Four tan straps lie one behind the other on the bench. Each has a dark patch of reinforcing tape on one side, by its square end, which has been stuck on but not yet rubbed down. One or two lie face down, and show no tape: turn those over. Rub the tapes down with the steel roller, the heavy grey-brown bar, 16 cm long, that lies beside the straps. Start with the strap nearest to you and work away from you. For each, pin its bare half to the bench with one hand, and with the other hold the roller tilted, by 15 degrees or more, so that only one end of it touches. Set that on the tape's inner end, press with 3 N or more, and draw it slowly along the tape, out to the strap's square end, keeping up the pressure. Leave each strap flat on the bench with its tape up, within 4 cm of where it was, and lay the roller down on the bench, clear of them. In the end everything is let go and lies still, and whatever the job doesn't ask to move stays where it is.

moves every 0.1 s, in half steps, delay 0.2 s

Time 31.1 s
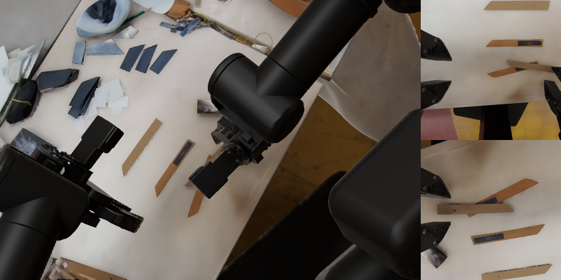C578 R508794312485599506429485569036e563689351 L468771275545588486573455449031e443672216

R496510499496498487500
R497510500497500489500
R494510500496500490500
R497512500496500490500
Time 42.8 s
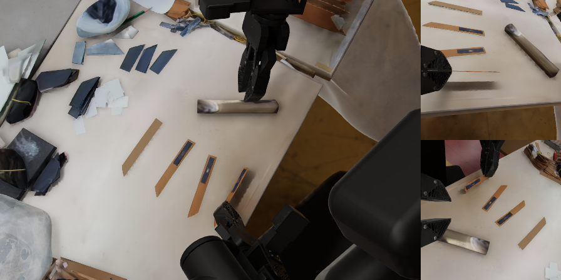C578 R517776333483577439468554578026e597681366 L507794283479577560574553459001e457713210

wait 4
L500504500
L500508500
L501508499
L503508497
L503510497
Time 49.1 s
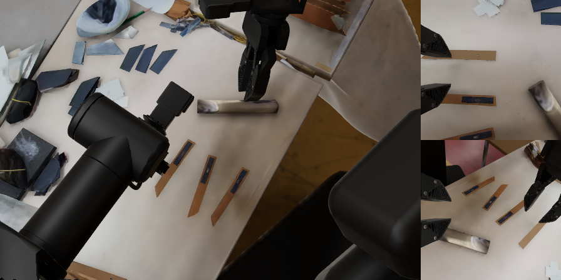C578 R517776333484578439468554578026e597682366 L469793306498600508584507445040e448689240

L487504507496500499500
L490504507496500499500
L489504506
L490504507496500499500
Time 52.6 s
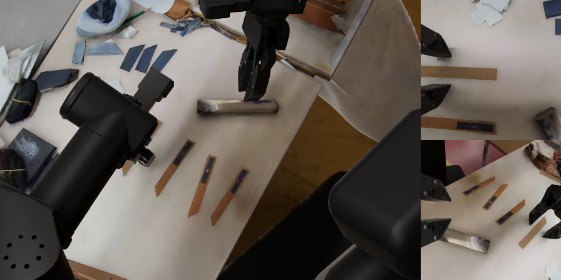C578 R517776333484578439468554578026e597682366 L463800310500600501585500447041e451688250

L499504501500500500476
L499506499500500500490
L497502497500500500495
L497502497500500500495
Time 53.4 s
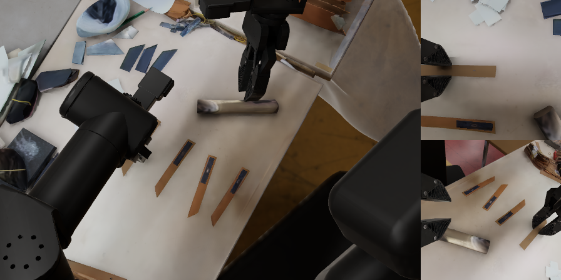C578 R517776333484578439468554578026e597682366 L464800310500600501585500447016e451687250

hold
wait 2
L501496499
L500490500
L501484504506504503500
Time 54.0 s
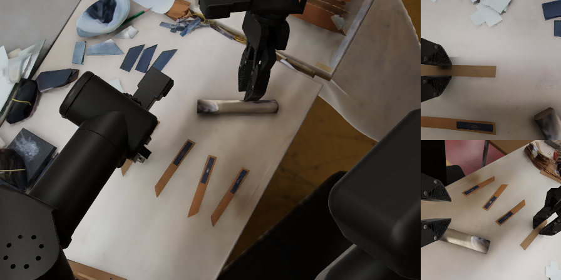C578 R517776333484578439468554578026e597682366 L464800309500600501585500447016e451687249

L502480507510506507500
L507484507516510512500
L512486511521514515500
L517492505523518517500
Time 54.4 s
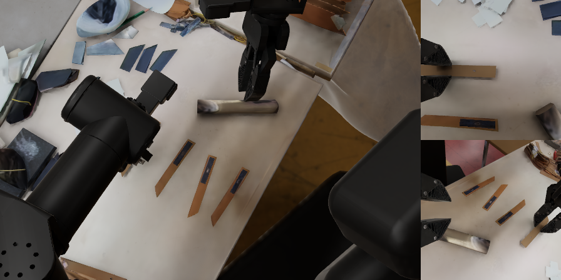C578 R517776333484578439468554578026e597682366 L463797310494600508582509444016e450687246

L517494505524518518500
L520496502523518517500
L518498501522518518500
R489500500 L518498504523518519500
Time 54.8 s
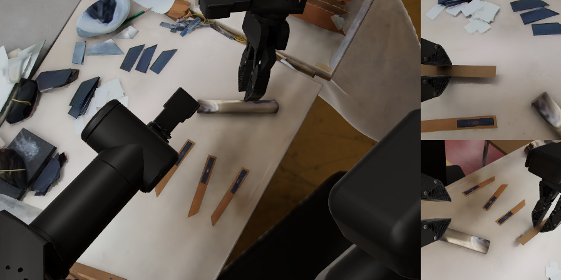C578 R517776333484578439468554578026e596682365 L466796312483595526572530438016e448689239

R476502499 L520498502524518518500
R453504497 L518500501523516517500
R435506496497502500500 L517500500520516517500
R453502497 L514500497513510510500
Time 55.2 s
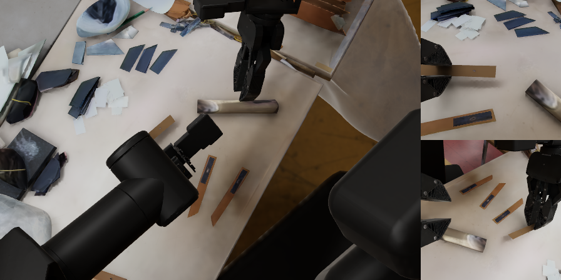C578 R512777334484578439468554578026e592682365 L468795313473585545558552437016e448693234

R453504497 L511500497511508508500e502518480
R438506498 L509496506516512512500
R438504495 L514502500513512510500
R443512490 L513500498516512512500
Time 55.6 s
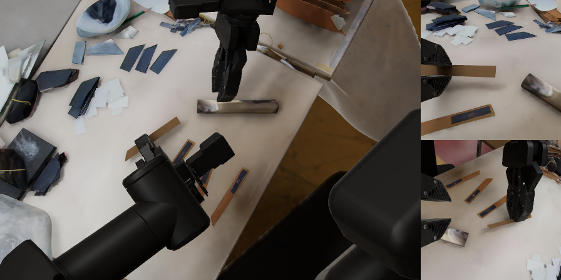C578 R501778333484577438469555577026e581684361 L470794314470576557547564439016e449696231

R446520487499500499500 L510498501519512515500
R456518482 L513504498513510510500
R473522485e474526478 L511502500510508507500
R486524483e487528485 L506498503511508508500
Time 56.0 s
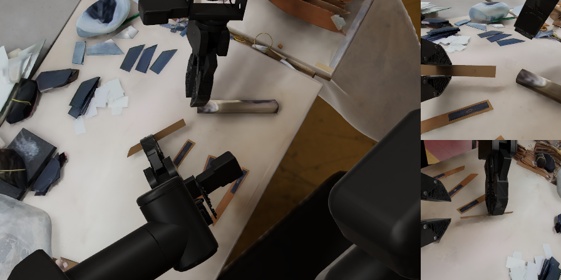C578 R490780330484577438469556577026e570688356 L472794314469567568536574444016e449699229

R488520478 L507500501509506508500
R490516485 L506500500506506506500
R490514490 L507498504506506503500
R493508493
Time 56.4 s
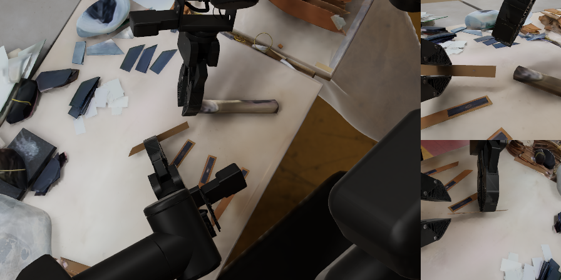C578 R488785327484577438469556577026e567691353 L473794314469560573529580447016e450701228

R496506496 L499498504503502503500
R496506496 L499496504504502504500
R497508494
R497508494 L503500503503502503500
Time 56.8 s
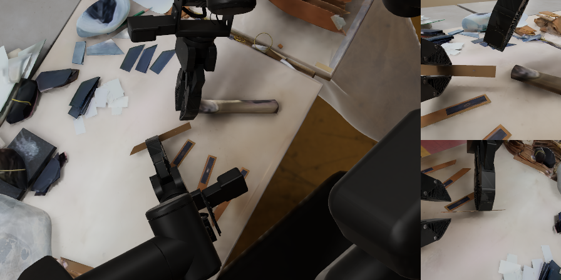C578 R487786326484577438469556577026e566693352 L473793314469558575527581449016e450701228

R497508494 L501498504
R497506494 L501500501503502503500
R497504497
hold
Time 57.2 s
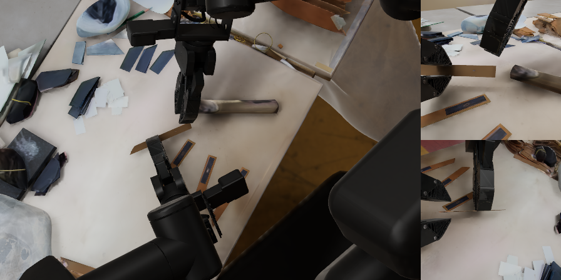C578 R487788325484577438469556577026e565693351 L473793315468556576525583450016e450702228

hold
hold
hold
hold
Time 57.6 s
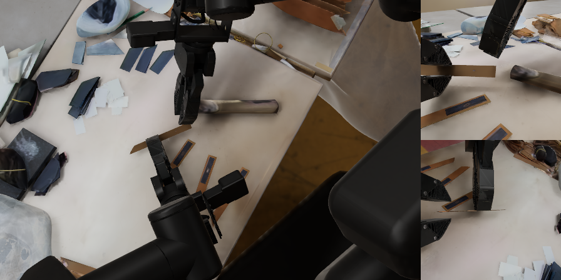C578 R487788325484577438469556577026e565694351 L473793315468556577525583450016e450702228

hold
R497504494
R496510490
R493518485500500500494
R491524480500500500494
R493520482500500500495
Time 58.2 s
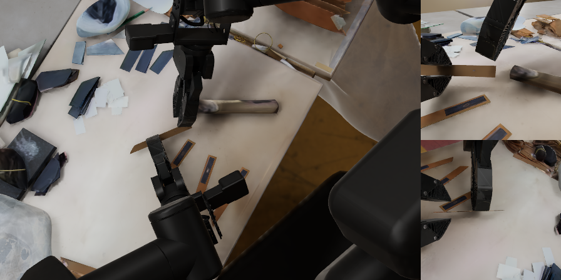C578 R485790323484577438469556577025e564695350 L473793315468556577525583450016e450702228

R496516487
R499508496500500500479
R501504499500500500479
R501502501500500500488
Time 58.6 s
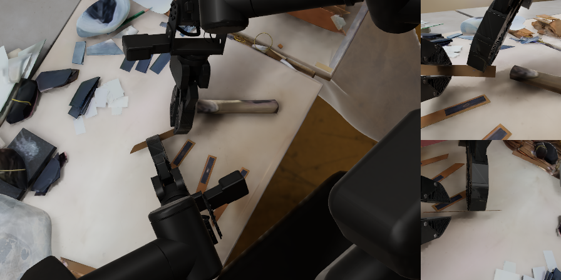C578 R484793320484576438469556577013e563697348 L473793315468556577525583450016e450702228

R501504504
R501502504
R501502504
R501502504 L503498500500500500514
R501502504 L503498500500500500511
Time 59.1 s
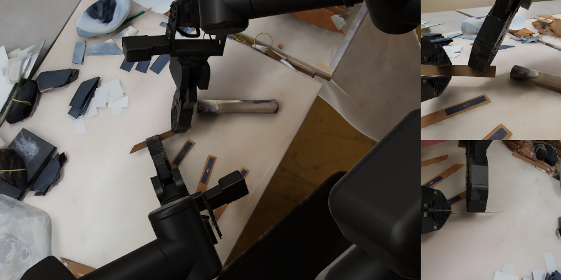C578 R484793320484576437469557576002e563697347 L473794315468556577525583450016e450702228

L501498496500500500508
L498496493
R499500499503498503499 L497492480500498497500
R496500499507496507499 L494486472500498494500
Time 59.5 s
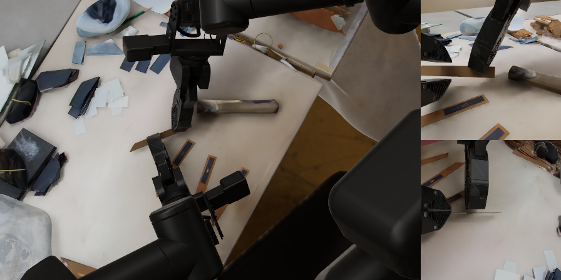C578 R484793320484577438469556577001e563697348 L474793314469556577525583450026e450701227

R491496497514490514499 L495482465498494487500
R487494499519488518499 L497482463498488482500
R487492496522486521499e531504519 L499484466498484473500
R489494497524484524499e533506518 L504484470498484468500
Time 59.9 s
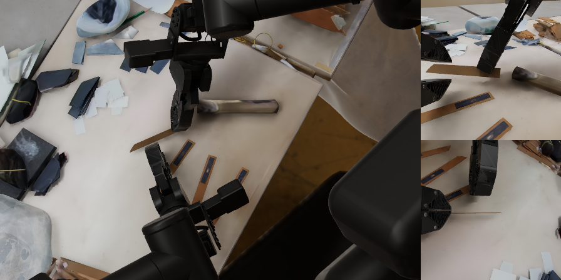C578 R483794321481581445461545580002e566697350 L474790307471559575535580451026e448698220

R488494489522484524499 L504484473499484469500
R489496492523484522499 L504486473499482469500
R490496493524484521499 L514492471498482468494
R490494496526484522499 L519496474497484469494
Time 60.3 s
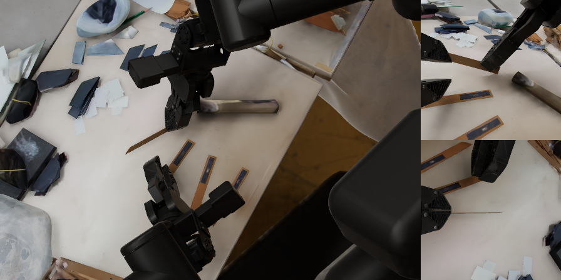C578 R481793321472586458446522581002e572697354 L476788301478567571559567455026e448693210

R490496496524484524499 L532502473497484469491
R491498494523484522499 L538506472498482468493e512506462
R491502494524484521499 L543510472498482468491e513508463
R489502495524484521499e516512501 L543512470498482468494
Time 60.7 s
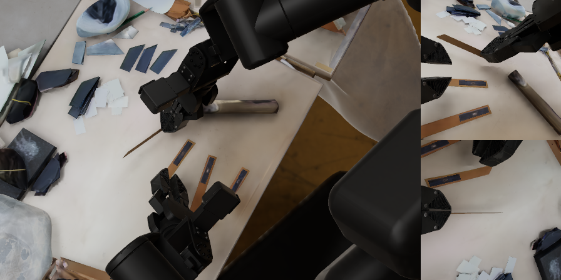C578 R478793321463588469437501578002e575696355 L482788296485572568576553461019e448691202

R490502493523484522499e516516501 L545510471498484468493
R493504490523486522499 L542512468495484468500
R494506489522486521499 L539510471497484469495
R494504489517486517499 L533510474498486473500
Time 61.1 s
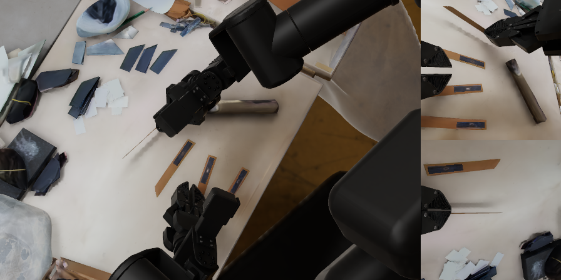C578 R475794322450585483431472567002e578698356 L493790290497576565592528472008e451692196

R498504493514490511499 L524510478497490480500
R497502494512492511499 L521510481495492485496
R496500493510492510499 L517506486498492487500
R497502494509494508499 L514506486498494487500
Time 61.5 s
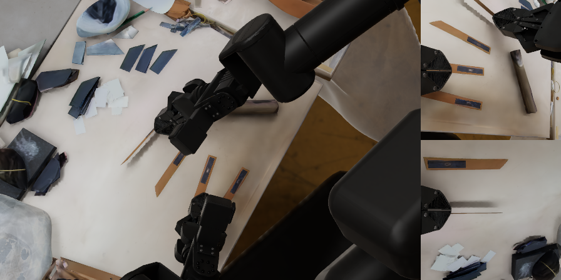C578 R474794322443581489429458557002e579699356 L499791286504577564597513479000e452692192

R497500494507494507499 L511508486498494490500
R498500490506496506499 L507506490498496493500
R497498492503496506499 L507506490497498494500
R498498490501496504499 L506504491499496496500
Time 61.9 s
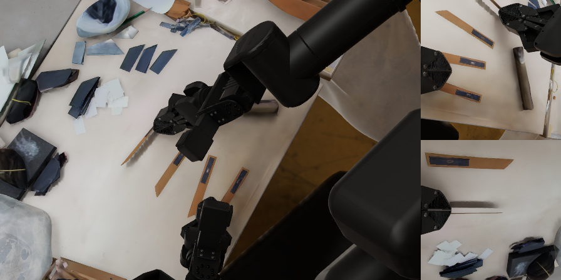C578 R473795322439579492430451552002e579699356 L502792284507576564598505482000e453693191

R499500496504498504499 L506504491498496493500
R499500496504498504499 L507506490498496493500
R500500492503496503499 L503504491
R498500490 L503504491
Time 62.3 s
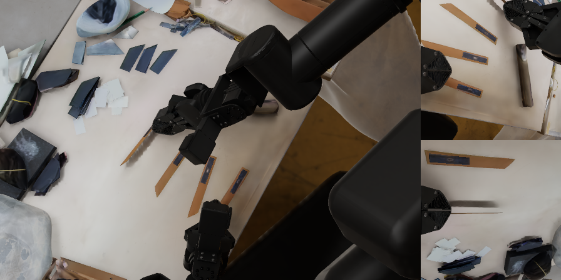C578 R473795322437578493430448549002e579699356 L504792284509576564599501485000e453693190

R497498492 L500502497
R496496493
R497496494
R499496496
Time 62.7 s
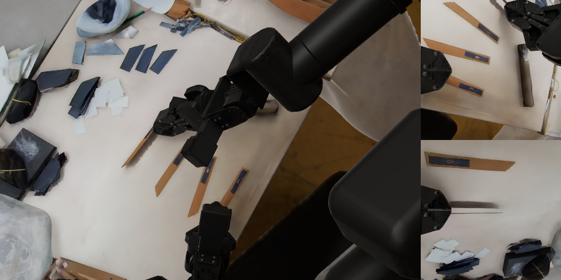C578 R473795321437577493430448548002e579700356 L504793283509576564599501485000e453693190

R499498496
hold
hold
hold
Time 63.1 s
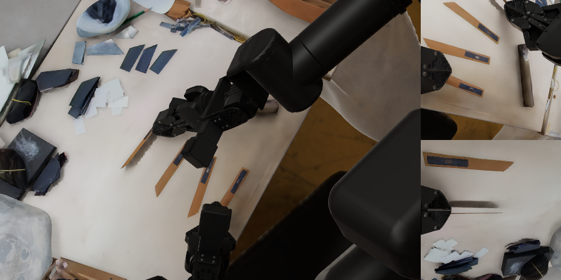C578 R473795321437577493430447548002e579700356 L504793283509576564599501485000e453693190

hold
R500504500
R500508500
R501512501
R503514500
R503512500
R503512500
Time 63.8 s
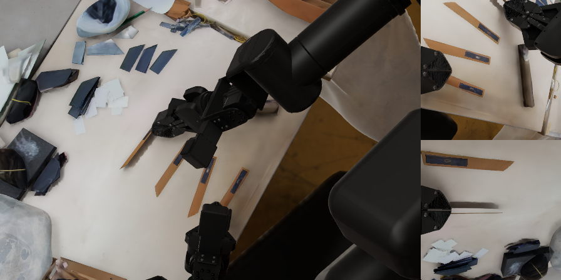C578 R472796321436577493430447548002e579700355 L504793283509576564599501485000e453693190

R503512500
R503512500
R503512500
R504512501
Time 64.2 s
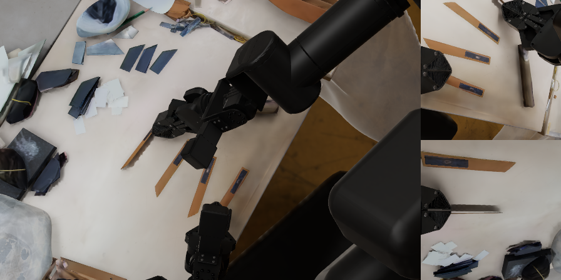C578 R472797321436577493430447548002e578701355 L504793283509576564599501485000e453693190

R500500500500500500499
R500500500
hold
hold
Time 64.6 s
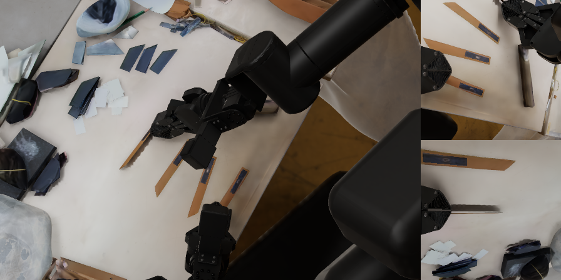C578 R472797321436576492431446548002e578701355 L504793283509576564599501485000e453693190

R501500501500500500514
R503500500500500500508
R504500499500500500511
R507500498499500499507
R507498498499500499507
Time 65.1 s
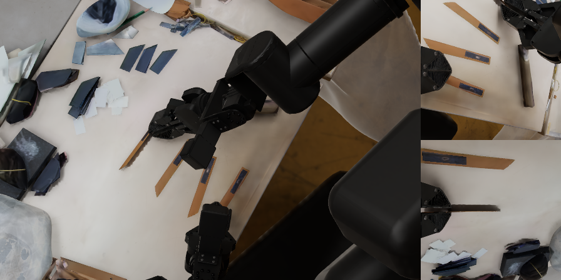C578 R471797321435576492431446548009e578701355 L504793283509576564599501485000e453693190

R508496497
R511492497
R513486496
R526470505
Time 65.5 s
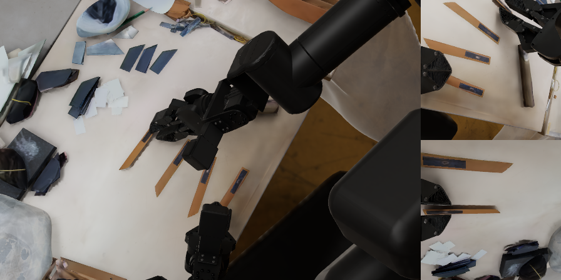C578 R473796320436576492430447548015e580700356 L504793283509576564599501485000e453693190

R538456515
R531466519
R519484512
R513494507
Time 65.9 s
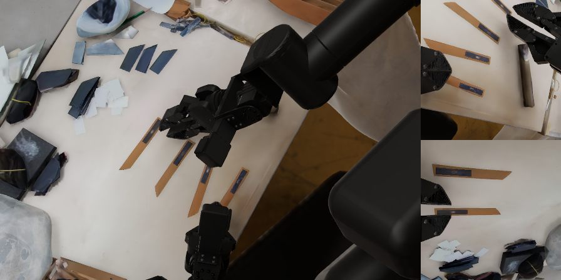C578 R479790321436576492430447548016e584697359 L504793283509576564599501485000e453693190

R511494508
R511492508
R511492508
R509494506
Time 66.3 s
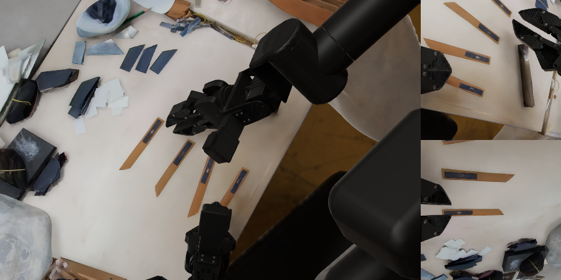C578 R482789322436576492430447548016e587695360 L504793283509576564599501485000e453693190

R504496504
R500498503
R499498504
R499498504
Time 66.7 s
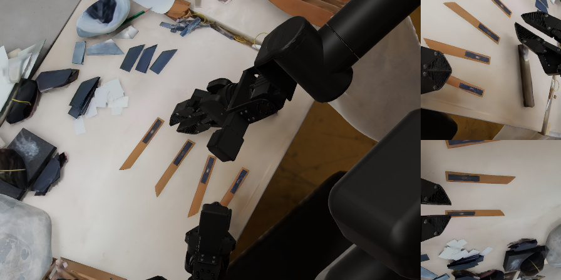C578 R483788322436576491430447548016e588695361 L504793283509576564599501485000e453693190

R500498503
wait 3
R506500503500504497506
R510500504500510494506
R516498504496518487509
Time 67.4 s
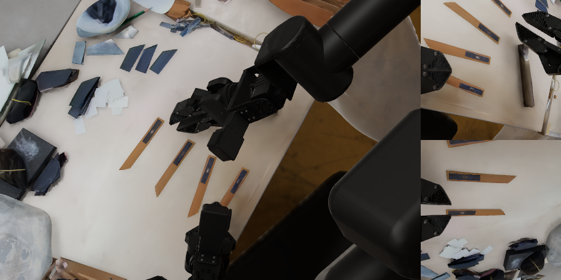C578 R484788323437577493430447549017e588695361 L504793283509576564599501485000e453693190

R523500502491522483507
R524496504493526482509
R528496505493528482507
R525494500491528480510
